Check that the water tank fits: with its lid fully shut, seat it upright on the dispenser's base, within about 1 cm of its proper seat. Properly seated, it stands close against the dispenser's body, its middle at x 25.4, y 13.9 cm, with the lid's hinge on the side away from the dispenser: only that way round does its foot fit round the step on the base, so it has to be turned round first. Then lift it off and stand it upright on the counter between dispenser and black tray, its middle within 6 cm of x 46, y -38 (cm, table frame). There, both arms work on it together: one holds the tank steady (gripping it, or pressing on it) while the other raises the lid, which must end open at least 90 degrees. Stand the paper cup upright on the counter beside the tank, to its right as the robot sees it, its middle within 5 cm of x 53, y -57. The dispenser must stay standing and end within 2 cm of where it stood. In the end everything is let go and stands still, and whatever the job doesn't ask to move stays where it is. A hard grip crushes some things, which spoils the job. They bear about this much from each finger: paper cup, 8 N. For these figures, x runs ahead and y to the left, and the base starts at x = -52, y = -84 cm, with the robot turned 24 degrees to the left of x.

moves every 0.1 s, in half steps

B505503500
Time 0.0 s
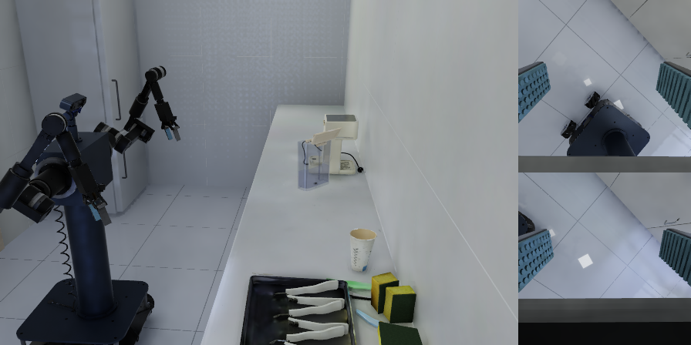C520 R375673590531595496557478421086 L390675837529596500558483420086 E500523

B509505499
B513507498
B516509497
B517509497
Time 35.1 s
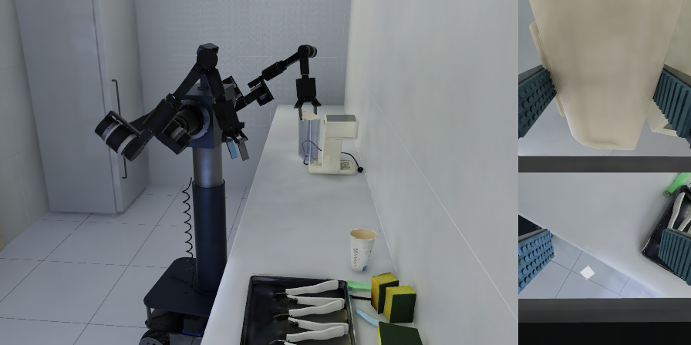C520 R485631626530595491543478412085 L564647843508596475597498523069 E500523

L507500513500514502490
L505500513500514500490
L505500511500512500490
L506498509500512500490
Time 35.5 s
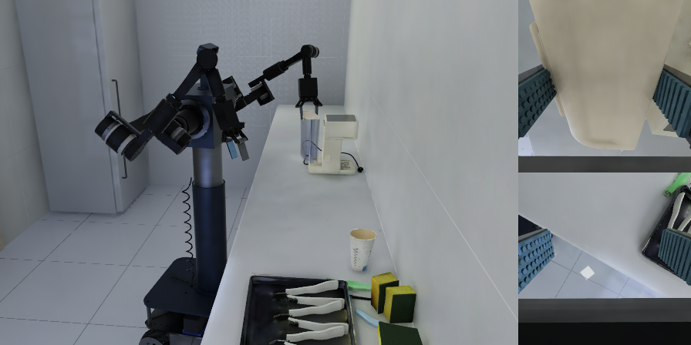C520 R485631626530595491543478412085 L565647846505597475599498512069 E500523

L506498509500510500490
L504500507500508500490
L503500505500508500490
L503500505500508500490
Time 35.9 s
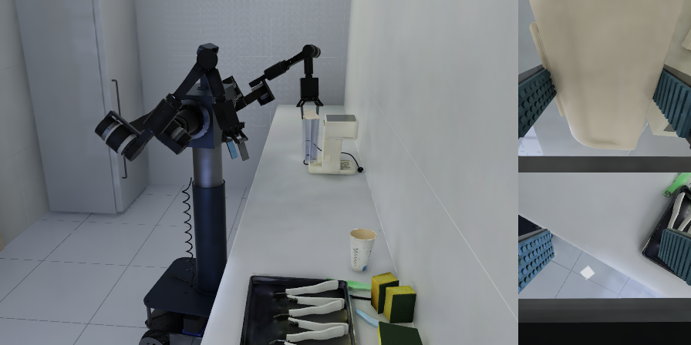C520 R485631626530595491543478412085 L566647847504597474600498506069 E500523

L503500505500508500490
L503498505500506500490
L503498503500506500490
L503500503
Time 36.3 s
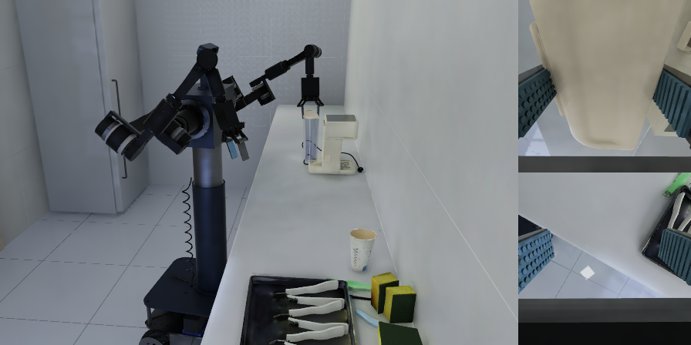C520 R485631626530595491543478412085 L567647849503597474600498501069 E500523

L503500503500504500490
L501498504500506500490
L500498502
L502500501500504500490
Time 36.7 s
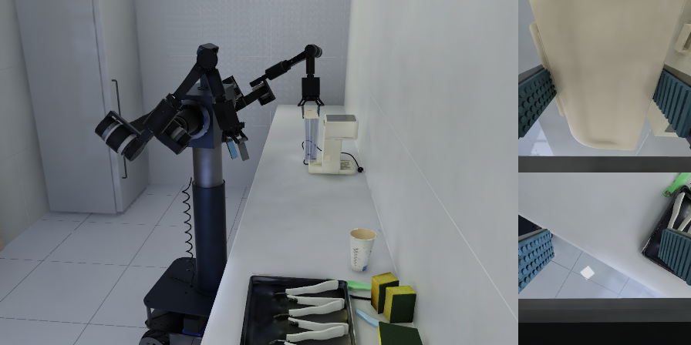C520 R485631626530595491543478412085 L567647850502597475600497498069 E500523

L503500503500506500490
hold
L502498501498504500490
L503498503500506500490
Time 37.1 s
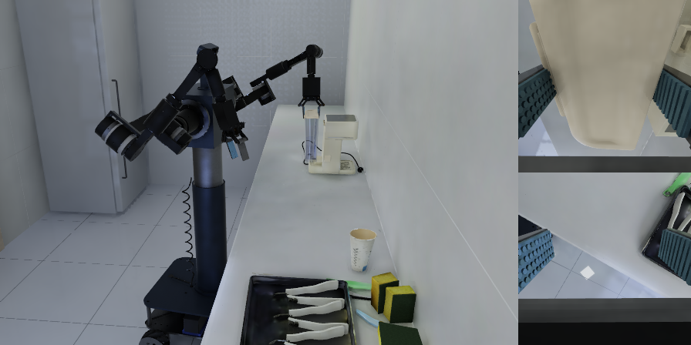C520 R485631626530595491543478412085 L568647850501597474600498494069 E500523

hold
L500500502500502500490
hold
hold
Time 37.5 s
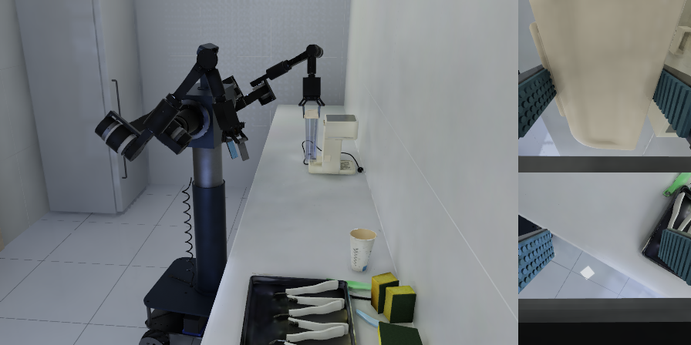C520 R485631626530595491543478412085 L568647851501597475600497493069 E500523

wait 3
L507500496500502500490
L515500494
L511500495
L509502496
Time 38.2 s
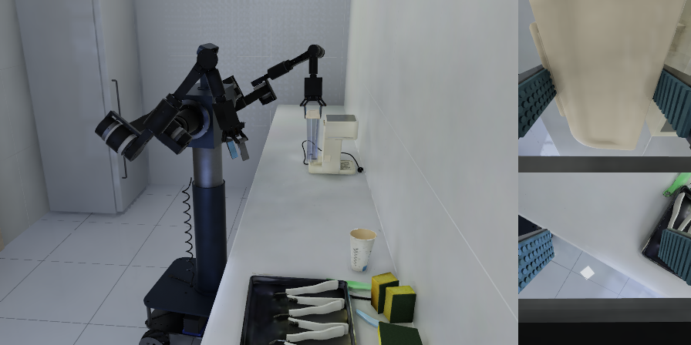C520 R485631626530595491543478412085 L570648850500597474600498492069 E500523

L511502495
L513500495
L513502495
L511502495
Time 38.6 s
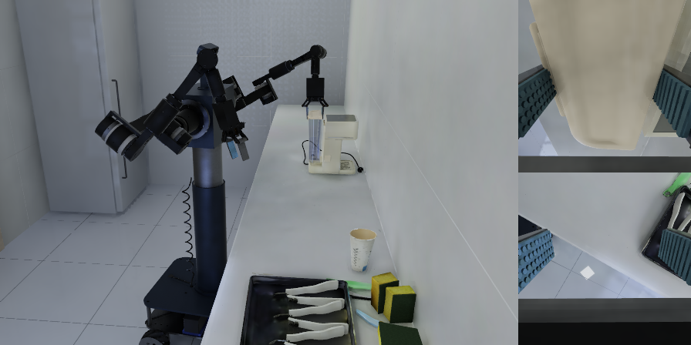C520 R485631626530595491543478412085 L573648849500597474600498492069 E500523

L507500496
L504502499
L504506499
L504508499500502500490
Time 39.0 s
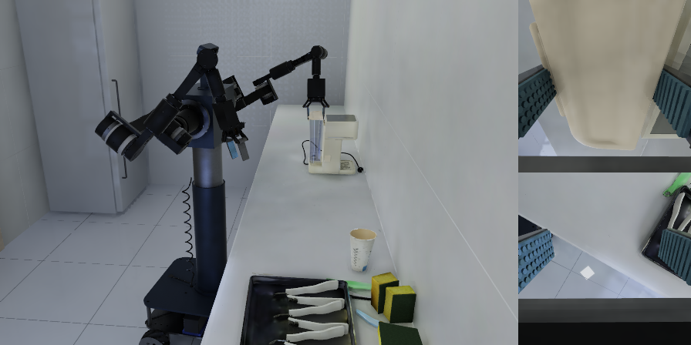C520 R485631626530595491543478412085 L574649849500597474600498492069 E500523

L501506498
L501506498
L504506499
L502504500
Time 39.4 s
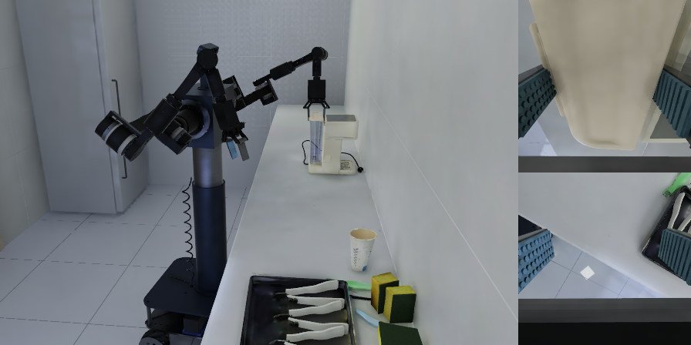C520 R485631626530595491543478412085 L574650848500597474600498491069 E500523

L500504500
L502504500
L502504500
L500504500
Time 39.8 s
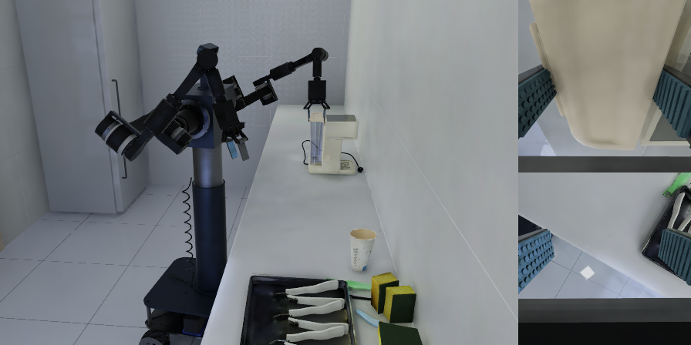C520 R485631626530595491543478412085 L575651848500597474600498491069 E500523

L500504500
L500504500
L500504500
L500504500
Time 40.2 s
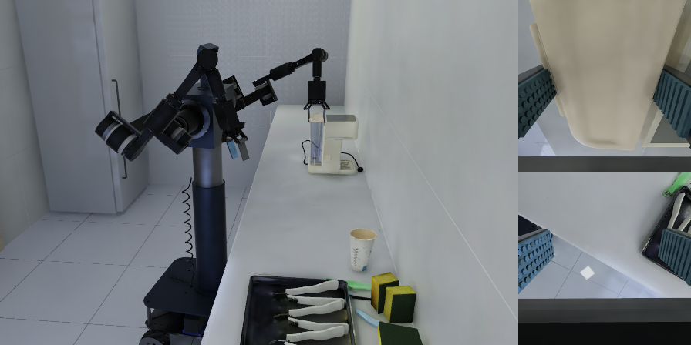C520 R486631627530595491543478412085 L575652848500597474600497491069 E500523

L502504500
hold
L502502500
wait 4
L500502500500500500514
L498504500500500500508
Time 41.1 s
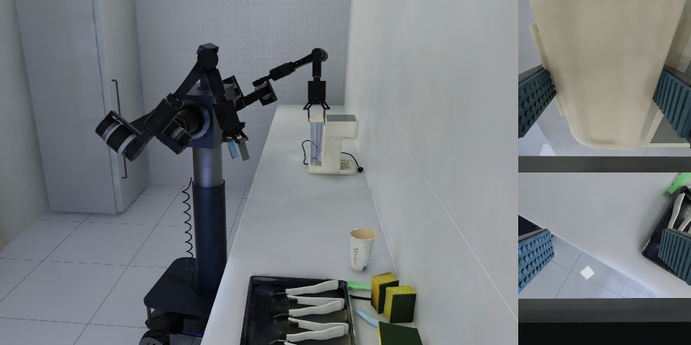C520 R486631627530595491543478412085 L575652848500597474600497492071 E500523

L498506500500500500507
L498506500
hold
hold
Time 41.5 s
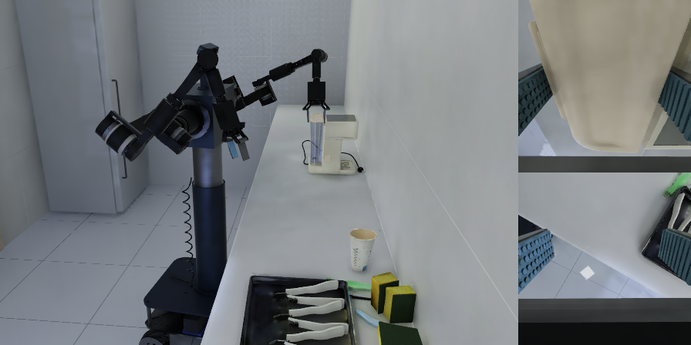C520 R486631627530595491543478412085 L574653848500596473600497491074 E500523

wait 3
R508502506500496500500
R525508525502484501500
R547516548507470504500
R568526576514456505500
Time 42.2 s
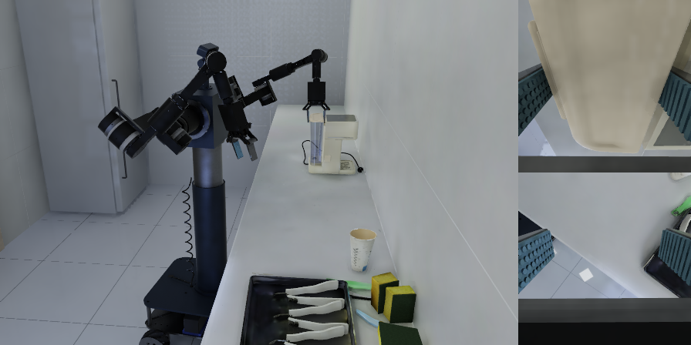C520 R493633634530596500558482420085 L574653848500596474600497491074 E500523

R583538603519446504500
R591548630527440502500
R593552654533440500500
R593554673541442498500
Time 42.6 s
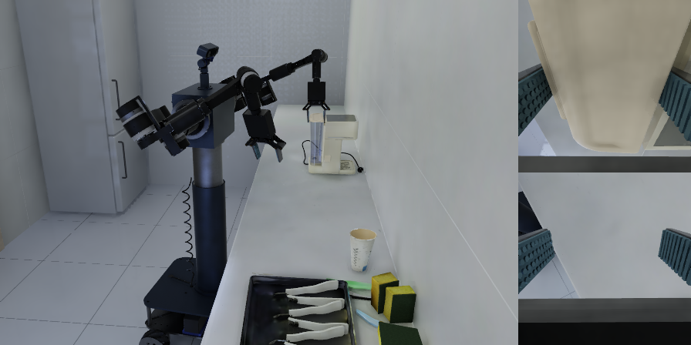C520 R511642659524593528585494447085 L574653848500596474600497491074 E500523

R593554681548448493500
R592556684551456492500
R588552678553466491500
R588552668555480489500
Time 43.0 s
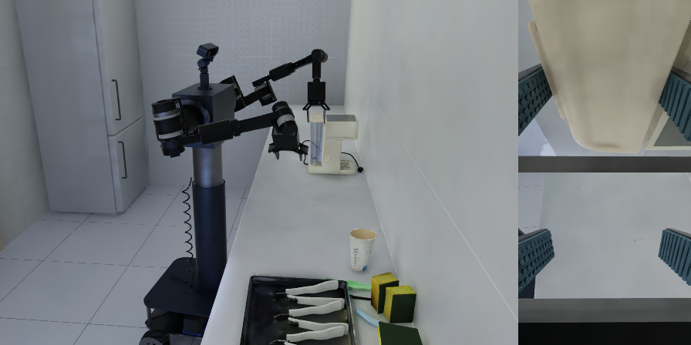C520 R534653702515569571598499481085 L574653848500596473600497491074 E500523

R585556648551492492500
R582560624544500494500
R576564601538508495500
R566566579530512497500
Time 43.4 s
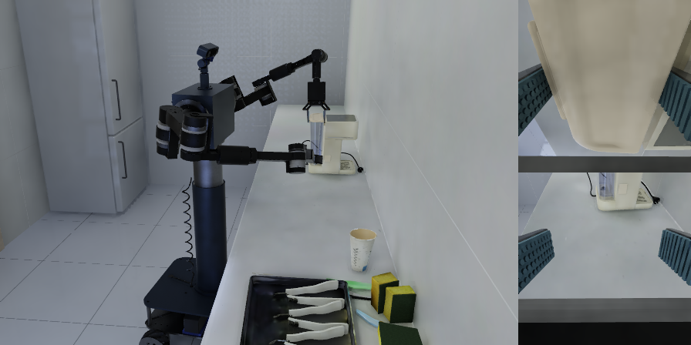C520 R552666727520543588598498479085 L574653848500596473600497491074 E500523

R551562560522512499500
R535550541515510501500
R518532522507506502500
R504512509
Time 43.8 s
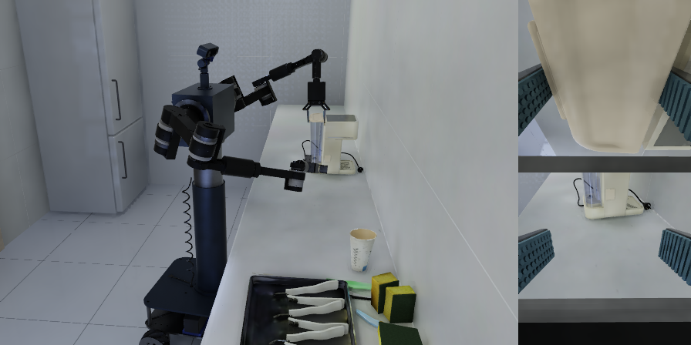C520 R558675735525535590596500473085 L574653848500596473600497491074 E500523

hold
hold
hold
hold
L500500502500500500460
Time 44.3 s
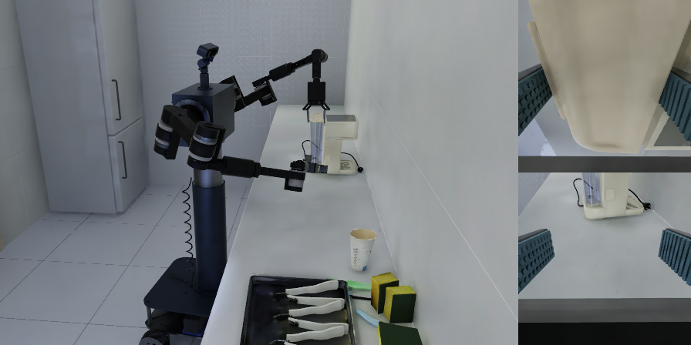C520 R558675735525535590596501473085 L574653848500596473600497491072 E500523

L500500500500500500460
L498498500500500500460
L500498500500500500460
L500500500500500500460
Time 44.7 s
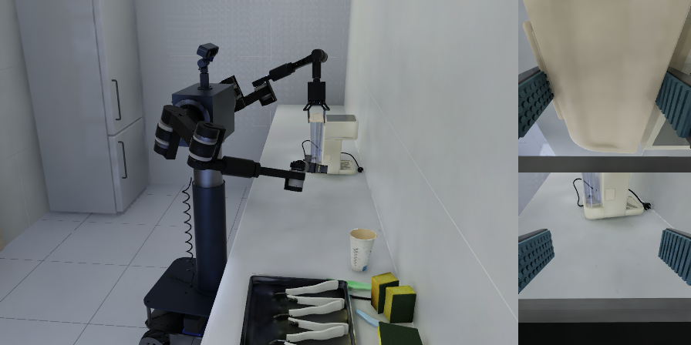C520 R558675735525535590596501473085 L575653848501596473600497491069 E500523

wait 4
L498490500
L498480500
L492476500
L489474498499500502490
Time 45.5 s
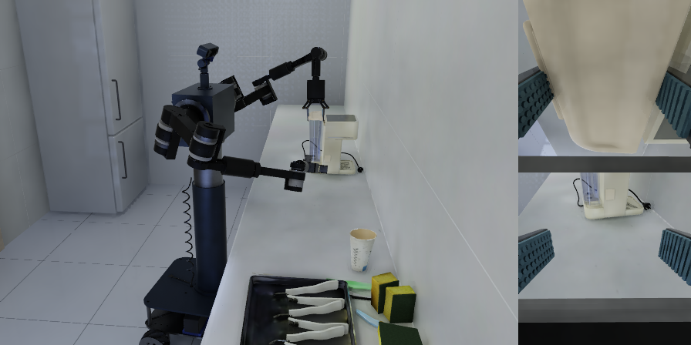C520 R558675735525535590596501473085 L573650849500597474600498491069 E500523

L487474499
L487474499
L485476499500502502490
L482478500
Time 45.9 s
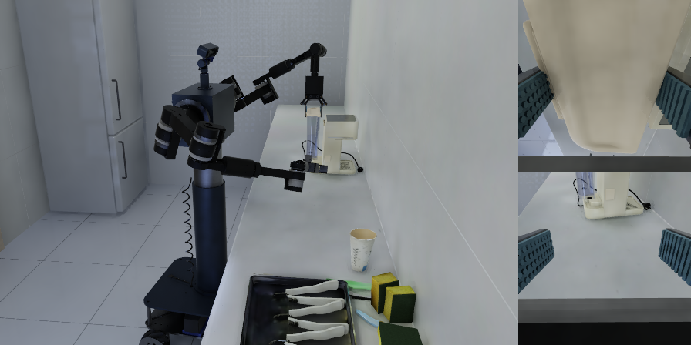C520 R558675735525535590596501473085 L570645849498597474600500491069 E500523

L482476500501500504490
L486478501
L492486500
L496492499
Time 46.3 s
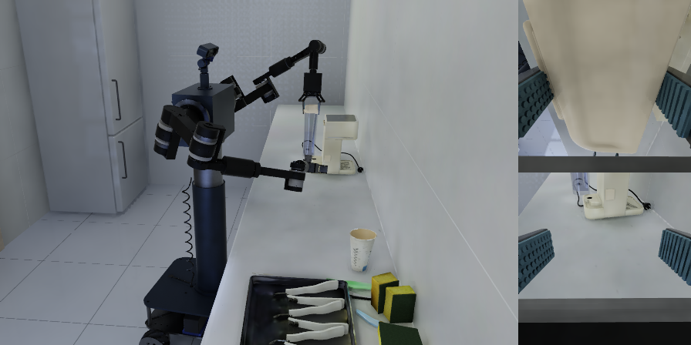C520 R558675735525535590596501473085 L567642849496597475600502491069 E500523

L498496499
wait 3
B501496500
B501491500
B502486500
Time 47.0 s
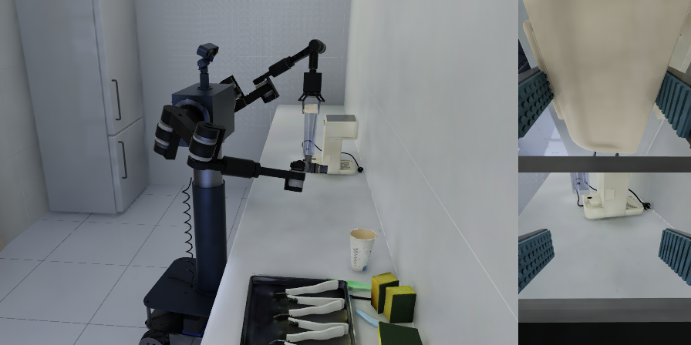C520 R558675734525535590596501473085 L567641848496597475600502491069 E500523

B502483500
B502481500
B502481500
B502481500
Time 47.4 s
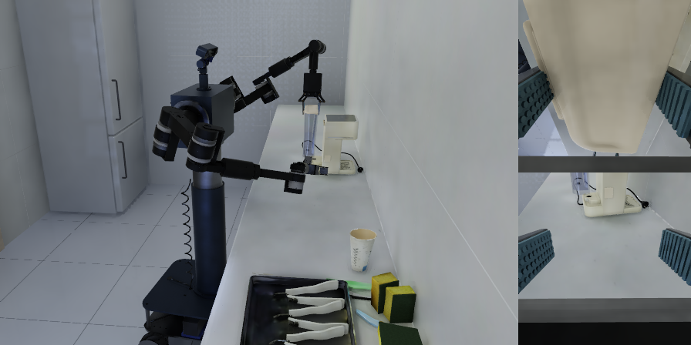C520 R558675729525535590596501473085 L566641844496597475600502491069 E500523

B502481500
B501482500
B501482500
B501482499
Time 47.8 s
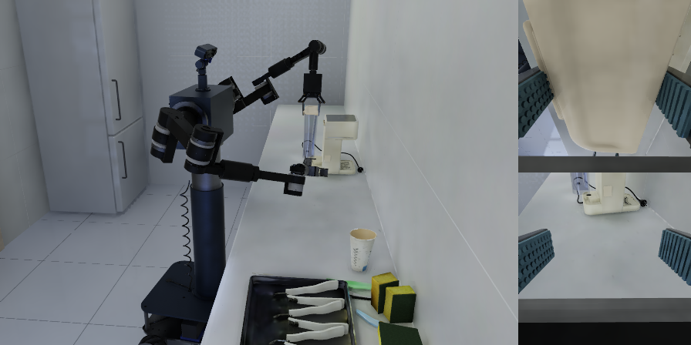C520 R557675724525535590596501473085 L566641839496597475600502491069 E500523

B501481500
B502481500
B502481500
B502481500
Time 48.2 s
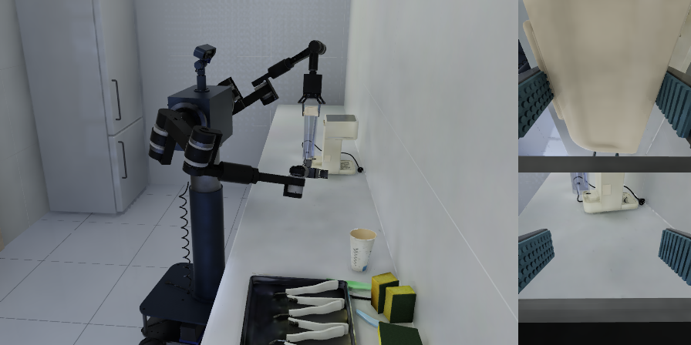C520 R557675719525535590596501473085 L565641834496597475600502491069 E500523

B501481500
B501481500
B501482499
B501482500
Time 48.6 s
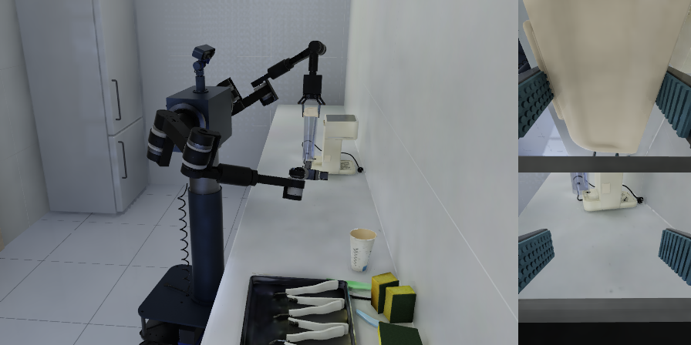C520 R556675715525535590596501473085 L565641829496597475600502491069 E500523

B502482500
B502481500
B502481500
B501481500
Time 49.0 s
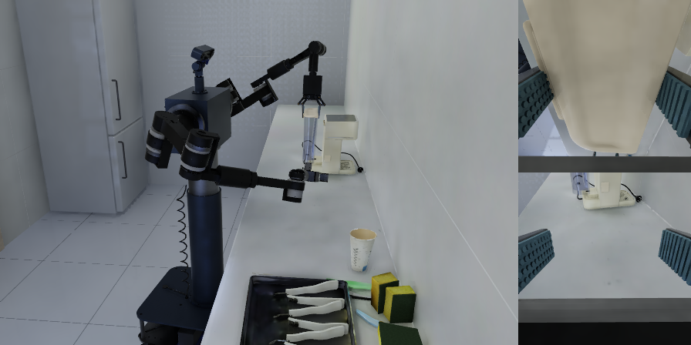C520 R555675710525535590596501473085 L564641824496597475600502491069 E500523

B501481500
B501482500
B501482500
B501482500
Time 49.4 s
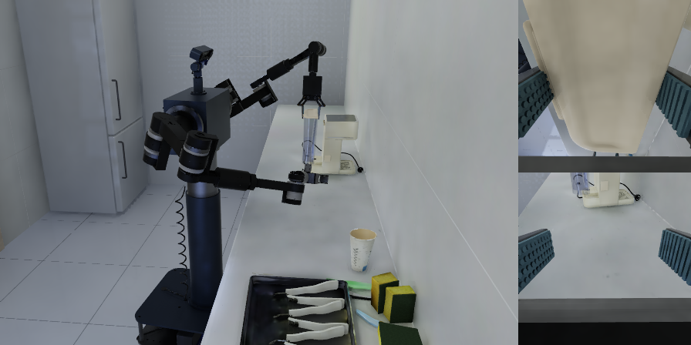C520 R555675705525535590596501473085 L564641820496597475600502491069 E500523

B501481500
B502481500
B502481500
B502481500
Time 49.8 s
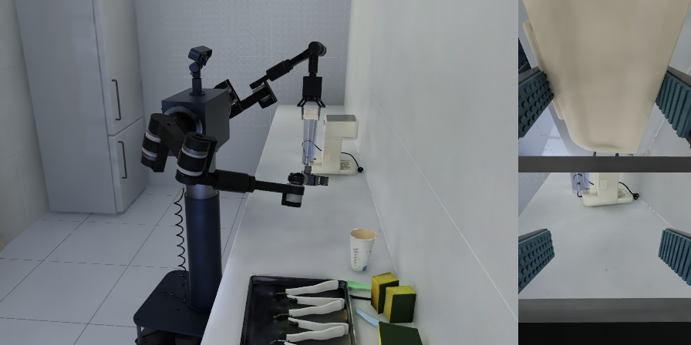C520 R554675700525535590596501473085 L563641814496597475600502491069 E500523

B501481500
B501482500
B501482500
B501482500
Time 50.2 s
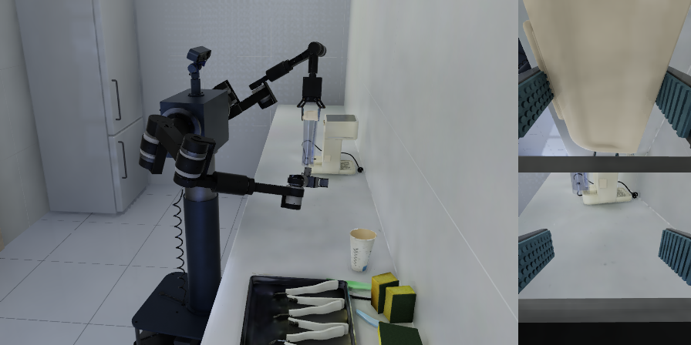C520 R554675695525535590596501473085 L562641809496597475600502491069 E500523

B502481500
B502481500
B502481500
B501481500
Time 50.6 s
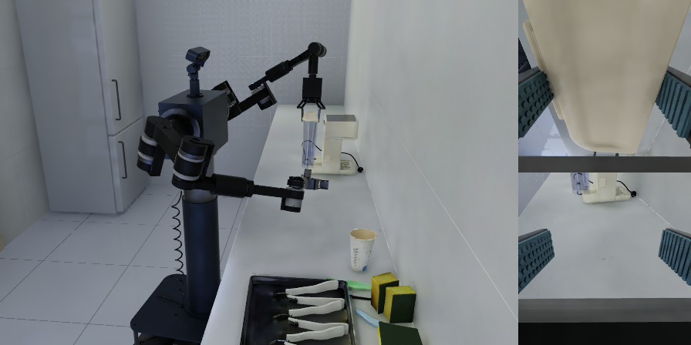C520 R553675690525535590596501473085 L562641805496597475600502491069 E500523

B501481500
B501482500
B501482500
B501482500
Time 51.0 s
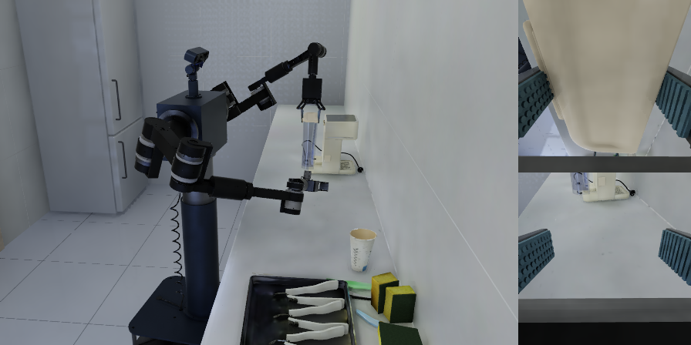C520 R552675685525535590596501473085 L561641800496597475600502491069 E500523

B501486500
B500491500
hold
hold
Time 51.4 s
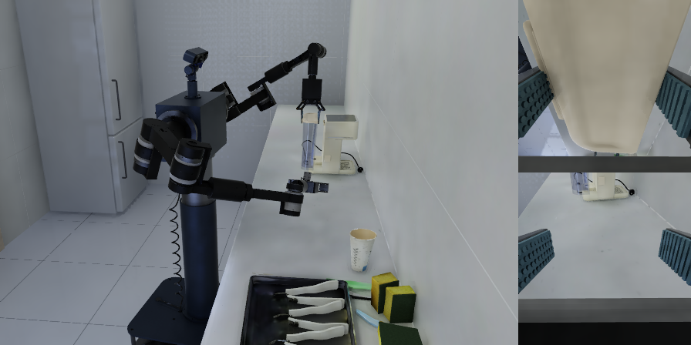C520 R552675683525535590596501473085 L561641797496597475600502490069 E500523

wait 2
L502500493
L512500472
L524502445500504500490
L531504416502508500490
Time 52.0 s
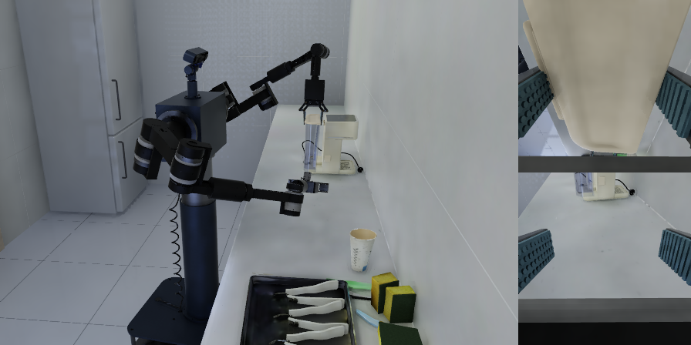C520 R552675683525535590596501473085 L564642789496597475599502489069 E500523

L533508391504508499490
L530514369502510500490
L524522352502510500490
L513528341502510500490
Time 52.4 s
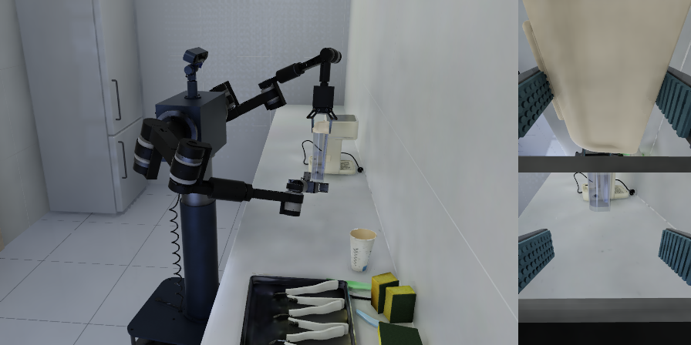C520 R552675683525535590596501473085 L571645760495597477599501483069 E500523

L499534336500512500490
L485538337498512500490
L472540344498512500490
L464538361499510502490
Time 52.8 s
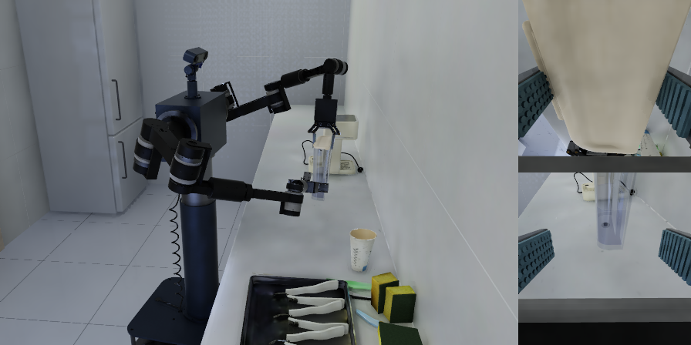C520 R552675683525535590596501473085 L567653727493597476597501476069 E500523

L464532385499508502490
L469526415500506500490
L480516451
L493506481
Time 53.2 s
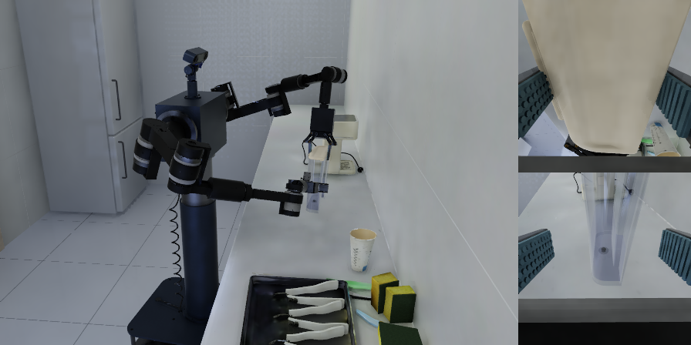C520 R552675682525535590596501473085 L562658711491597476596502472069 E500523

L499500496
hold
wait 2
R505502505 L500506500
R507504513501502498500 L500512500
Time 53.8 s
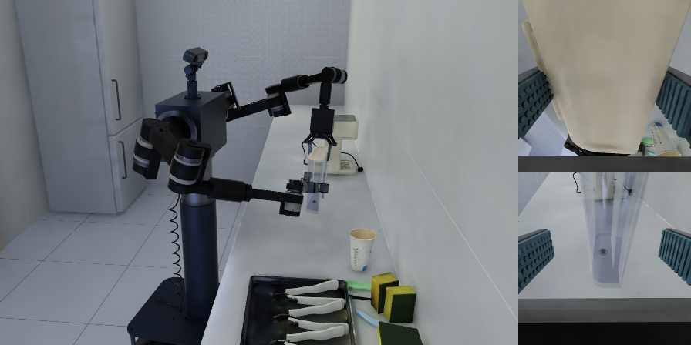C520 R553675683526534590596500472085 L562659710491597476596502472069 E500523

R509506520 L500516502
R510508524 L500518502
R510506522 L500516500
R510506522 L500512500
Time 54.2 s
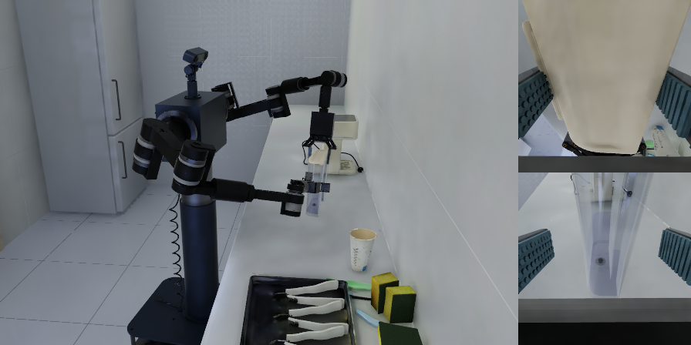C520 R554676687527534590596500472085 L562662710491597476596502472069 E500523

R508508523 L500510500
R506508523 L502510500
R506506517 L502508500
R504504517 L500504500
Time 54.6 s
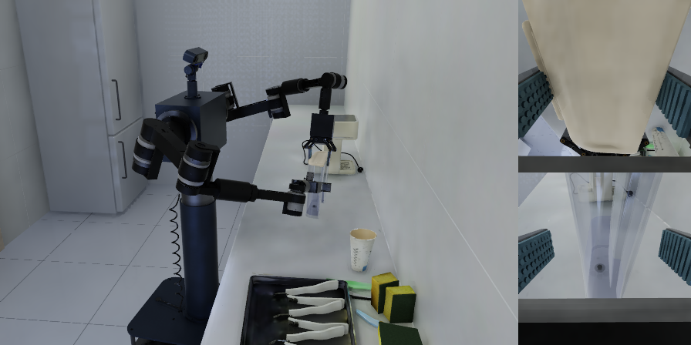C520 R556678692527534590596499472085 L562664710491597476596502472069 E500523

R504504517 L500502500
R504504516 L500504500
R504504516 L500504500
R503504514 L500504500
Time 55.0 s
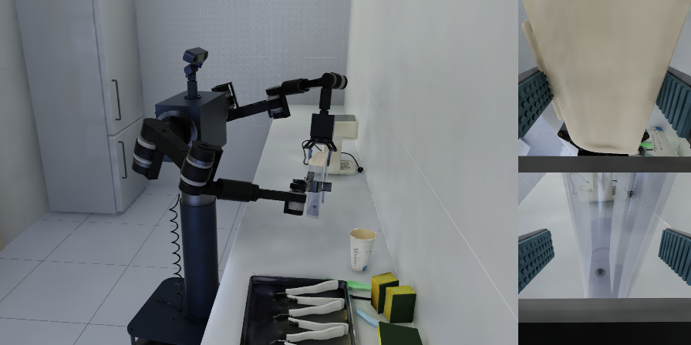C520 R557679695527534590596499472085 L562664710491597476596502472069 E500523

R503504512
R503504512 L500502502499500502516
R502502510 L500502500498500500516
R502502510 L500502500500500500515
